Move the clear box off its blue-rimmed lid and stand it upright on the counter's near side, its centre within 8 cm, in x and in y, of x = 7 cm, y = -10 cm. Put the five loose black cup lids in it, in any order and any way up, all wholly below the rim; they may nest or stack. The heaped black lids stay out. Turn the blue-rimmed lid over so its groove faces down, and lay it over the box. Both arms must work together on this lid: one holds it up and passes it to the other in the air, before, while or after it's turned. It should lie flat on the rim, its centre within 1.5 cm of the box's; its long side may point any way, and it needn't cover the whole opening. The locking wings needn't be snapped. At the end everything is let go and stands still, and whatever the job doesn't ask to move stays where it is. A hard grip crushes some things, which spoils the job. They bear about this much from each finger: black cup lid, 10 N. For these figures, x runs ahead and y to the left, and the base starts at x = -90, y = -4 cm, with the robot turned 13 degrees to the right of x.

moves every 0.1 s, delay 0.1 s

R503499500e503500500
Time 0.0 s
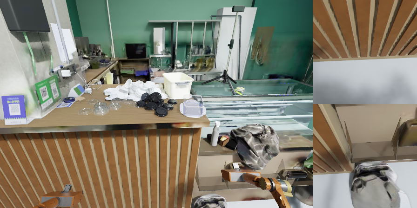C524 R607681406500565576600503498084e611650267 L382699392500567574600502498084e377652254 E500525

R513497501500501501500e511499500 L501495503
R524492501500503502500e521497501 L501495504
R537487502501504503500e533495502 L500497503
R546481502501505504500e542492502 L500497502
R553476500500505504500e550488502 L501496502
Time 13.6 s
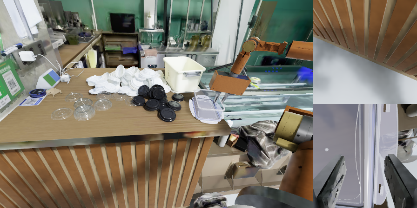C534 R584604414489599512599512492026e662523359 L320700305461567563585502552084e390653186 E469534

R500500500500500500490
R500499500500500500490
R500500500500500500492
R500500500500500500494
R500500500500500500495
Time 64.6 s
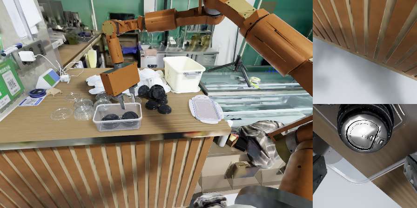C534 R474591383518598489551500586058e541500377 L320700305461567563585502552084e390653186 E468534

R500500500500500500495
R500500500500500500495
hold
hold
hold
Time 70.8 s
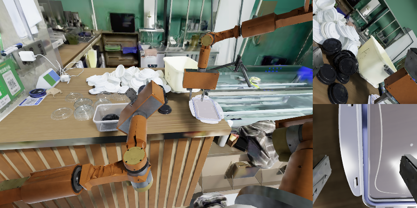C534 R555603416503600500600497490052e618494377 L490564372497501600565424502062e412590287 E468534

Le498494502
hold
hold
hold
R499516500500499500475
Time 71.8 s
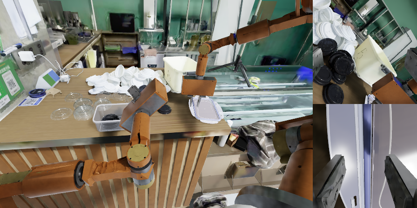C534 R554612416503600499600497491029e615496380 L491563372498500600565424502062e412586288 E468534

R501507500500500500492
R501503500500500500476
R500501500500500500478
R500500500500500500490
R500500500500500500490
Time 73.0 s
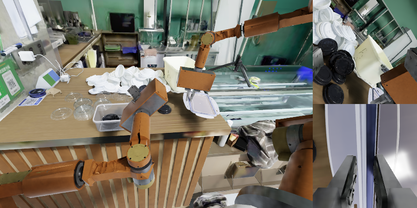C534 R542598409487599500599513494011e620494376 L491563372498500600565424502062e412586288 E468534

R457469489501497516490
R457469489501498516490
R457469488500498516490
R457469488500497515490
R457470488501497515491
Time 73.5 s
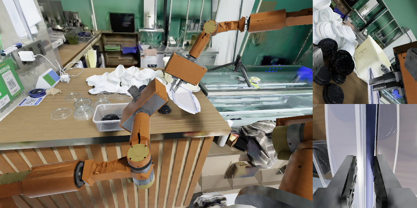C534 R518582403459591500591541498011e624496375 L491563372498500600565424502062e412586288 E468534

R457470488501498516490
R458470488500498511491
R458470488500499506491
R457470488
R458470488
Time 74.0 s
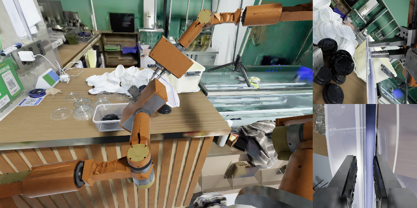C534 R496567397442581499581558501011e618494376 L491563372498500600565424502062e412586288 E468534

R457470487
R457470487
R475482493
R493495498
hold
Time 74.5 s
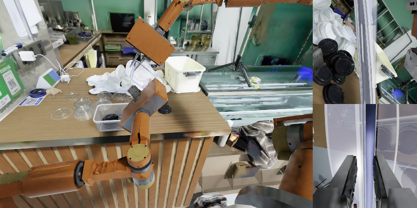C534 R478553392441581499581559502011e602485375 L491563372498500600565424502062e412586288 E468534

hold
L500500500500500500492
L500500500500500500492
L500500500500500500485
L500500500500500500485
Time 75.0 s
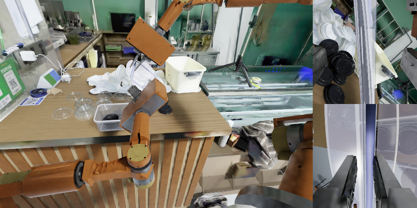C534 R478554392441581499581559502011e602485375 L491563372498500600565424502052e412586288 E468534

L500500500500500500485
L500500500500500500485
L500500500500500500485
L500500500500500500485
L500500500500500500485
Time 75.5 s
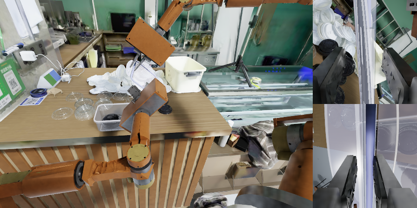C534 R478554392441581499581559502011e602485375 L491563372498500600565424502024e412586288 E468534

L500500500500500500487
L500500500500500500490
L500500500500500500492
L500500500500500500493
L500500500500500500495
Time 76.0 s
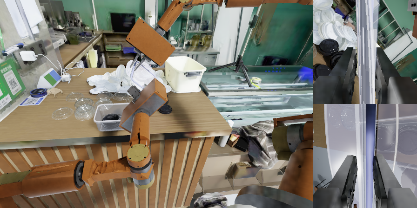C534 R478554392441581499581559502011e602485375 L491564372497501600565424502010e412586288 E468534

L500500500500500500495
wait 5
R500500500500500500519
R500500500500500500519
R500500500500500500510
hold
hold
hold
R515481500
R529461500
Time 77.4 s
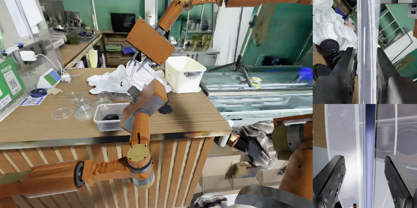C534 R480553392442582499582558502029e603485374 L490564372497501600565424502010e412586288 E468534

R533451501
R533452502
R533452502
R534452501
R519471500
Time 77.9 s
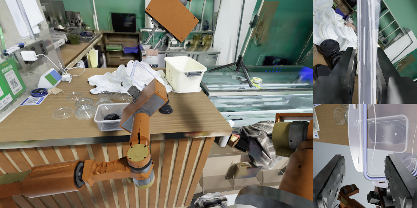C534 R497530392442582499582558502029e616484368 L491564372498501600565424502010e412586288 E468534

R505491500
hold
hold
hold
L500500500500500524491
L500500500499500547491
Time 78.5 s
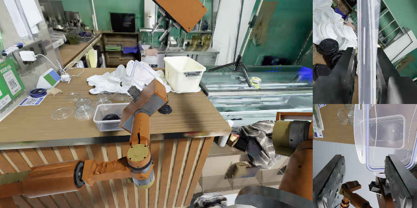C534 R500524393441581499581559501029e620484367 L491564372498501600570429502010e412584289 E468534

L499498501499500554491
L499497500499500554491
L499497500499500553491e497446508
L500497500499500553491e500446506
L500496500500500554491
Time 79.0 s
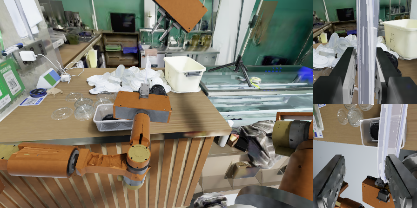C534 R500524393441581499581559501029e620484367 L491564372498501600598520502010e409561294 E468534

L500497500499500554491
L500497501499500554491
L500496500499500554491
L500497500500500530491e506478497
L500497500501500506491e499499500
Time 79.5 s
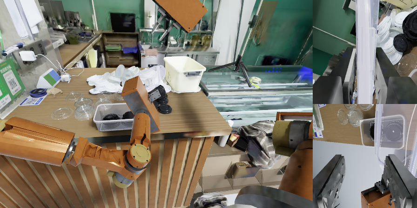C534 R500524393441581499581559501029e620484367 L491563372497501600540592501010e413537293 E468534

hold
hold
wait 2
L482514497501499508491e487508502
L445548487502497523491e461527504
L418575473501496532491e442544503
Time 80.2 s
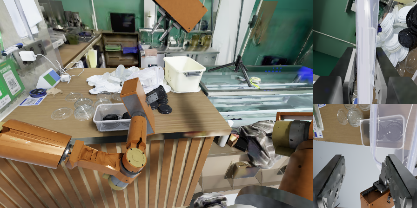C534 R500524393441581499581559501029e620484367 L485568371497498600528596503010e409539293 E468534

L432565471499497526491e450539500
L469530485499499510491e477519499
L494506497
hold
hold
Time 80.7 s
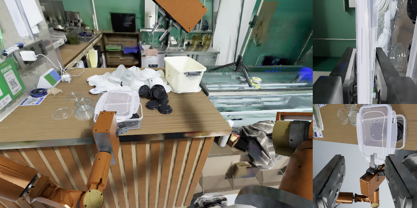C534 R500524393441581499581559501029e620484367 L464588362494497600500600503010e393552294 E468534

hold
L500515499
L500530498
L500525499
L500509500500500500531
L500501500500500500531
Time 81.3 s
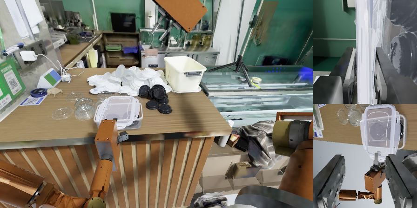C534 R500524393441581499581559501029e620484367 L464596362494497600500600503016e394557294 E468534

L500500500500500500518
hold
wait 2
L501500485
L502500470
L503501467
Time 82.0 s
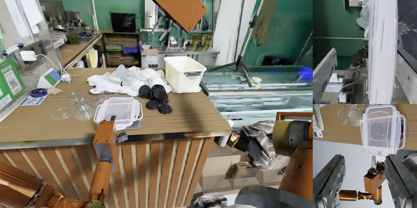C534 R500524393441581499581559501029e620484367 L463595358494496600500600504041e395557294 E468534

L502501475e499514499
L502489471e498510499
L502478462
L502484476
L501496494
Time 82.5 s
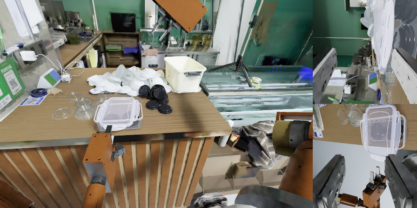C534 R500524393441581499581559501029e620484367 L465590342494496600500600504041e395560294 E468534

hold
hold
hold
hold
hold
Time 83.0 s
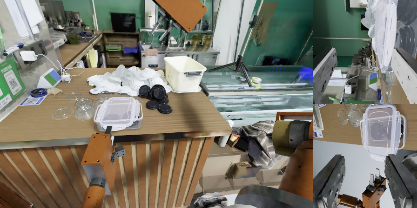C534 R500524393441581499581559501029e620484367 L465590341494496600500600504041e396560294 E468534

hold
hold
hold
hold
hold
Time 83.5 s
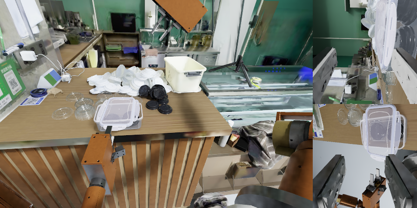C534 R500524393441581499581559501029e620484367 L465590341494496600500600504041e396560294 E468534

hold
hold
hold
hold
hold
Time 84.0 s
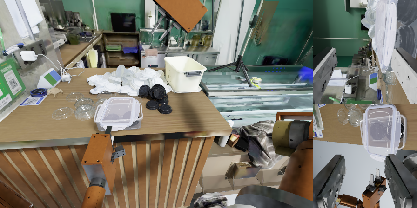C534 R500524393441581499581559501029e620484367 L465590341494496600500600504041e396560294 E468534

done
